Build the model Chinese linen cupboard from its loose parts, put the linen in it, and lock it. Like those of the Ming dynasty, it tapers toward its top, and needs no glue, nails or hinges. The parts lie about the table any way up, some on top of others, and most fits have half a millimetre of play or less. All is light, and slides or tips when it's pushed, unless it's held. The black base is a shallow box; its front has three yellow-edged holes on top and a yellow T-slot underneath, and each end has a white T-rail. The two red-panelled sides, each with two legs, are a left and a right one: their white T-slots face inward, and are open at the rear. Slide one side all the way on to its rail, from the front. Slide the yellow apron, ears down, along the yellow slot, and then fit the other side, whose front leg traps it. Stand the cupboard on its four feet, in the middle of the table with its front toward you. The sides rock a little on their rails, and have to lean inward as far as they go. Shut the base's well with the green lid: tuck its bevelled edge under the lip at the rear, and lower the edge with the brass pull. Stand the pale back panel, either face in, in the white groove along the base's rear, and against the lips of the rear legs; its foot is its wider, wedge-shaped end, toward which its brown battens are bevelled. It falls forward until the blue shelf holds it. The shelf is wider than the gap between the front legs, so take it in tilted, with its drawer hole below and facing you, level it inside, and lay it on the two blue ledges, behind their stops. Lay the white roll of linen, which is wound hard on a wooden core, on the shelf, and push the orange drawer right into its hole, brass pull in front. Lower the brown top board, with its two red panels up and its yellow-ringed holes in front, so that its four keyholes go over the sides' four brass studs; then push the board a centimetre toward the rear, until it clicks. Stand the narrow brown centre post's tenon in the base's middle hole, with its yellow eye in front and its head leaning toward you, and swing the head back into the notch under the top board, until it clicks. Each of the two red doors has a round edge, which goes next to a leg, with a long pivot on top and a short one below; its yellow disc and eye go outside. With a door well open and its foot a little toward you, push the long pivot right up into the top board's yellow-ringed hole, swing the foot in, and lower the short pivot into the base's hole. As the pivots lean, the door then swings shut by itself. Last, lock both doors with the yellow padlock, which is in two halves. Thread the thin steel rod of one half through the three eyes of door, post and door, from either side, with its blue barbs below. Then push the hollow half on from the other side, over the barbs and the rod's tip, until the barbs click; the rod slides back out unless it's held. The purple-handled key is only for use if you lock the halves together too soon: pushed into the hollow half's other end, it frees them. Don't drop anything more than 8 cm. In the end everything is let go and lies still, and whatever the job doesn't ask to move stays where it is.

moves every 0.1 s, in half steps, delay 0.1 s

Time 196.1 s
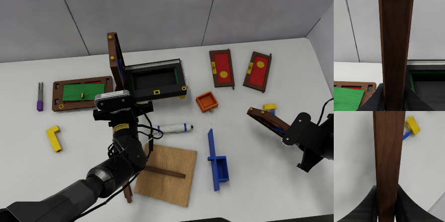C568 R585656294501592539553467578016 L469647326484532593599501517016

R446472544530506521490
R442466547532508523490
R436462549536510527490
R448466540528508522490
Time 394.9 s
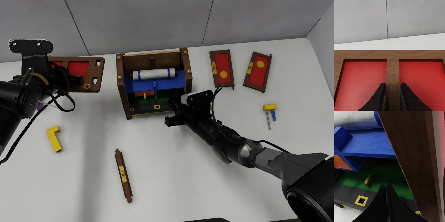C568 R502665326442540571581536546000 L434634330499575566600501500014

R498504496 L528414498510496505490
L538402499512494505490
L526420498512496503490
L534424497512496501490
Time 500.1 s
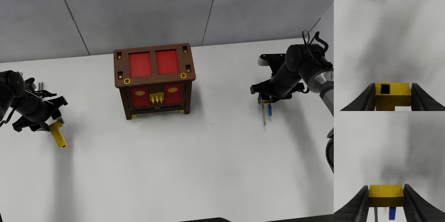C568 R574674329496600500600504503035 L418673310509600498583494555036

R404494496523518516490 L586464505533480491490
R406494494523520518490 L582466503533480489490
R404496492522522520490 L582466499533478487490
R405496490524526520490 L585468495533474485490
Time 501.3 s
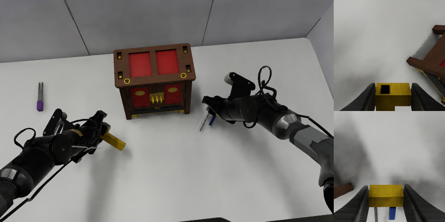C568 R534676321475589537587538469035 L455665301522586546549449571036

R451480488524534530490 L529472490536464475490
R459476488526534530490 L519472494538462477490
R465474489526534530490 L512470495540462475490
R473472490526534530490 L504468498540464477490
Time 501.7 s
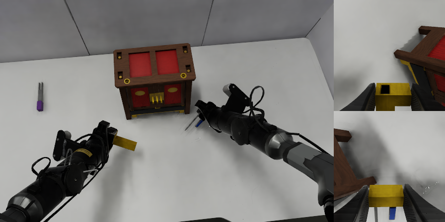C568 R527675318470580552573554458035 L460663298521575563529433569036

R479468490525534532490 L498466500542464478490
R485466489525534532490 L494462503544466482490
R489462489527532532490 L490462505546468484490
R493458489527530532490 L491464509547470486490
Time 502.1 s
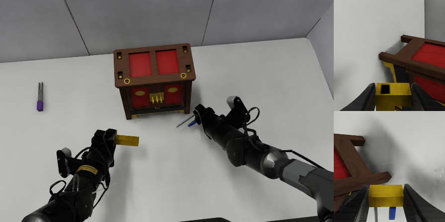C568 R524672316470568566554570453035 L461660297514558580508419558036

R499454490529528533490 L493464513549472490490
R503450488529528535490 L508464529553478494490
R505448488531526535490 L520464542552482496490
R507444489531524535490 L527470555540490499490
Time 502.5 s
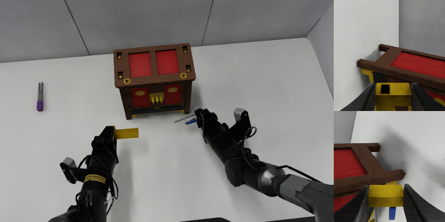C568 R524667313471554579534583456035 L461658299504538592498408538036

R509442491533522535490 L529472561528494500490
R507438493533520535490 L527480557518498500490
R504436494535520535490 L526488548512498501490
R493452507528514526490 L513488531508498501490
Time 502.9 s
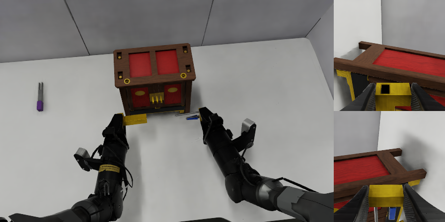C568 R524659312473535590512594467035 L467657308502527596496404527036

R485470515521508516490 L505488516506500503490
R480484518513504509490 L499492506
R481486516512502505490 L498492504
R483488515508502503490 L500492504
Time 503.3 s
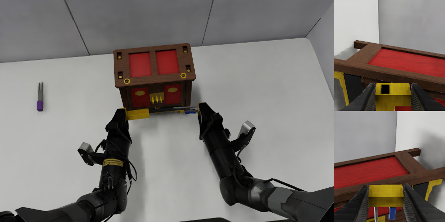C568 R523656314475525594501597475035 L468657310501526597496403526036

R487492515506500501490 L500490504
R487496515 L500490504
R487500513 L500492502
R487502513 L500492502
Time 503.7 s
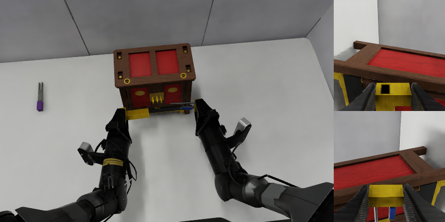C568 R521655317476523594499597476035 L468657311501526597496403526036

R489500509 L500492502
R492498505 L500494500
R496496502 L500496500
R498496502
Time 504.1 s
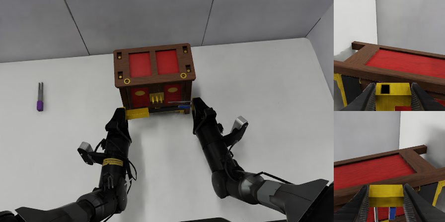C568 R519656318476523594499597476035 L467656311501524597497403524036

R498496502
R498496500
R498494500
R498494502
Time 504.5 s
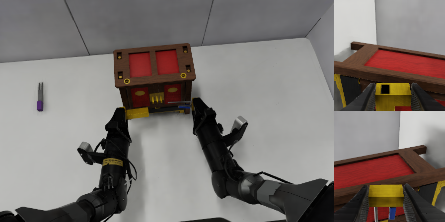C568 R519656318476523594500597476035 L467656311501524597497403524036

R498494502
R500496500
hold
hold
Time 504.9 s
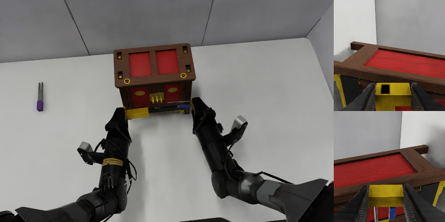C568 R519656318475522594501597477035 L467656311501524597497403524036

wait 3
R492502499498500498490 L508500503
R486502499 L514500505500500498490
R486502499 L514500505
R488504499 L516502505
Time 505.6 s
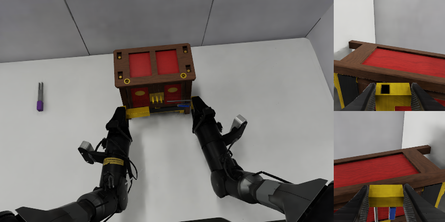C568 R519655318475521595501598478035 L468655311501523597496403523036

R488506499 L513504507
R490504499 L511506507
R490504501 L511508509
R492504503 L511510509496502500490
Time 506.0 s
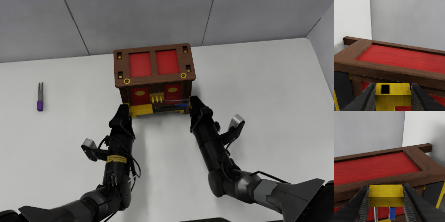C568 R517655319475521595502598479035 L470654313502522598496402522036

R494504501 L509512507
R494506499 L506512504
R496506500 L506512503
R496506500 L506512501
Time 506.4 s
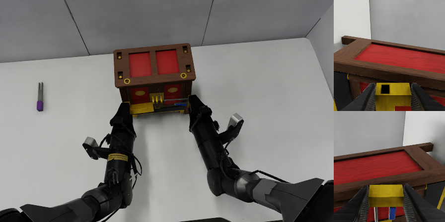C568 R516655319475521595502598479035 L471654314502521598495402521036

R496504498 L506512501
R498504498 L506510501
L506510501
L504508500
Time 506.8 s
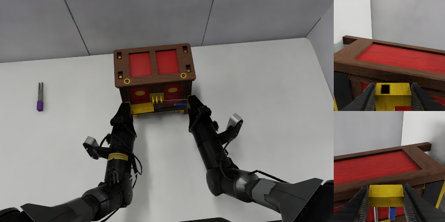C568 R516656319476522594502597477035 L471655314502523597495403523036

L502504498
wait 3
R496498500
R492498497
R488498499
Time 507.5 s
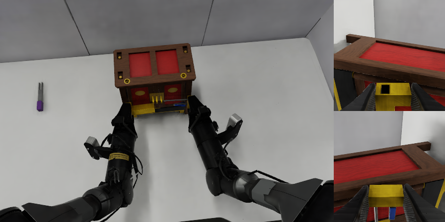C568 R516656319476522594502597477035 L471656314502524597495403524036

R488500499
R488502501
R488502499
R488502501
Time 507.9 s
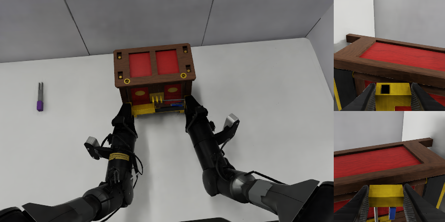C568 R514655319476522594501597477035 L471656314502524597495403524036

R488502499
R488502501
R488502501500498500490
R488502501
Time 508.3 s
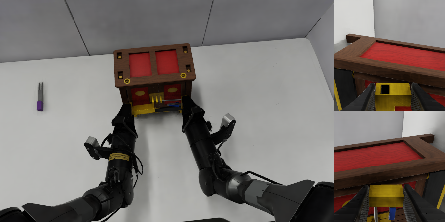C568 R512655319475522594501597477035 L471656314502524597495403524036

R488500501
R484500501500498500490
R486500501
R488502499500498498490
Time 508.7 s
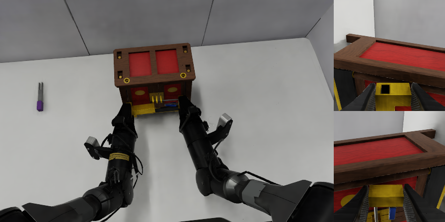C568 R509655319474522594502597477035 L471656314502524597495403524036

R488502499
R488502501
R488502501500498500490
R488502499
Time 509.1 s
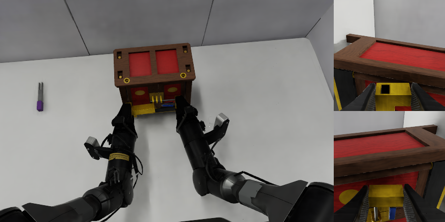C568 R507655319474522594502597478035 L471656314502524597495403524036

R488502499
R486502499500498500490
R486502501
R492502501
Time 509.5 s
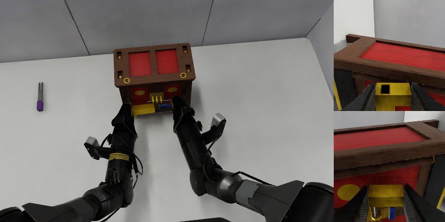C568 R505655319473522594502597478035 L471656314502524597495403524036

hold
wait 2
R502500502 L502498504
R506500504498498500490 L503498506500500502490
R506496504 L505496508
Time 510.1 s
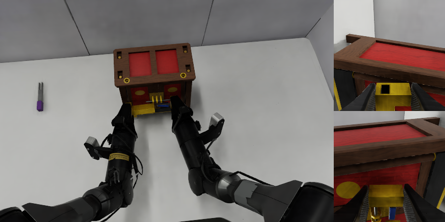C568 R504655319472522594502597478035 L471656314502524597496403524036

R504494502500496502490 L507496511
R504494500 L513498511
R504494500 L517502510498500500490
R504494500 L516506505
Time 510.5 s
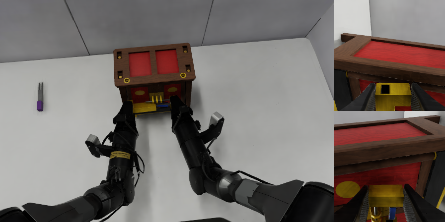C568 R504655319471522593502597477035 L472654315503522597497403522036

R500494498 L518508506
R498494496500498500490 L524508504496504498490
R497494494 L524506504496504498490
R495494494 L528506502496506498490
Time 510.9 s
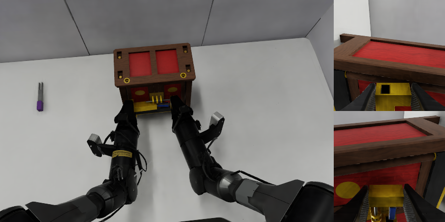C568 R504655319471523593502597477035 L473654316501522598498402522036

R494494496500496500490 L534506503496506498490
R494494496 L534506503496506498490
R490490495 L538506501496508498490
R486490497502496502490 L540504501496508496490
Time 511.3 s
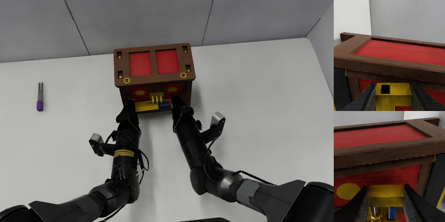C568 R505655319471523593503597477035 L475655316501523597498403523036

R488488497 L530502503496506496490
R488490497 L526502502496506498490
R488490497 L528502502498506498490
R488490497 L528502500
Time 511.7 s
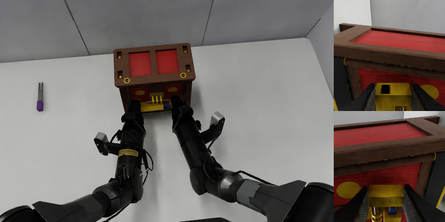C568 R504655319471523593503597477035 L477655316503523597498403523036

R484490495502494502490 L532502499498506498490
R481490492502494502490 L534502499498506498490
R479490490502492502490 L540502497498508498490
R477490490502492502490 L543502496498510498490
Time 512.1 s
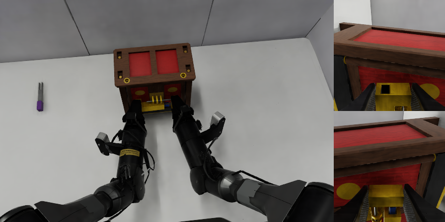C568 R505655319471523593502597477035 L478655316503523597498403523036

R475490488502492502490 L545502496498510498490
R473490488502490502490 L545502496496510498490
R473494488502492500490 L547502494496510498490
R475500488500492498490 L545502494496510498490
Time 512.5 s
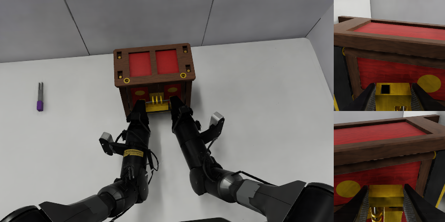C568 R504655319471523593502597477035 L481655316504523597498403523036

R475500488502492498490 L541502493496510498490
R475500488502492498490 L539502491496512498490
R475500488502492500490 L539502491498512498490
R475500488502492500490 L539502491498512498490
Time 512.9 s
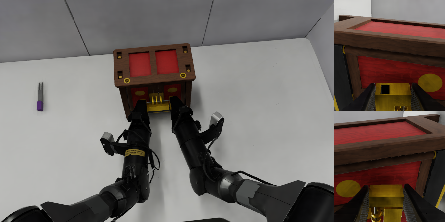C568 R504655319471523593503597477035 L481655316504523597497403523036

R475500488502492500490 L539502493498512498490
R479498490500494498490 L537500493498512498490
R481498490 L535500493498510498490
R481498490500494498490 L535500493498510498490
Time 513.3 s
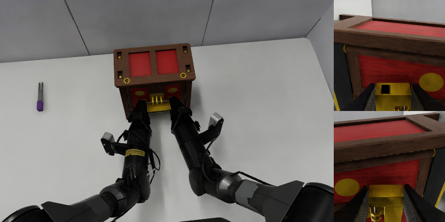C568 R503656318470523593502597477035 L481655316504523597497403523036

R481498492500494498490 L535500493498510498490
R481498492500494500490 L535500493498510498490
R481498490500494500490 L535500493498510498490
R492500497500496498490 L520500498498506500490
R502502500500500498490 L510500501500504500490
R508504503 L502500502500502500490
R510504505500502498490 L500498502
R513504507 L494500503500498500490
R519506508500506498490 L488500505
R523506510500506498490 L483500507502496498490
R527506512500508498490 L477500508502494498490
R527506512500508498490 L477500508500494498490
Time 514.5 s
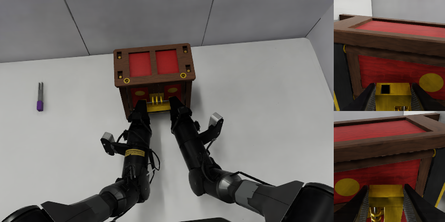C568 R503655318470523593503597477036 L481655316504523597497403523036

R525504512500508500490 L483500509
R523502512500508500490 L487502509498496500490
R521502512500508500490 L485502509
R521502512500508500490 L485502509
R523502512500508500490 L485502509
R523502512500508500490 L487502507
R523502512500508500490 L487502507
R521502510500506500490 L489502507
R519502510 L490500505
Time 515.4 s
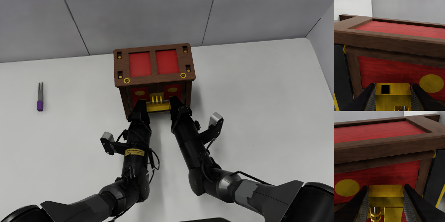C568 R504656319471523593503597477036 L481655317504524597497403524036

R517502508 L490500503
R515502507 L490500501
R513502507 L490500501
R514502505 L492500501
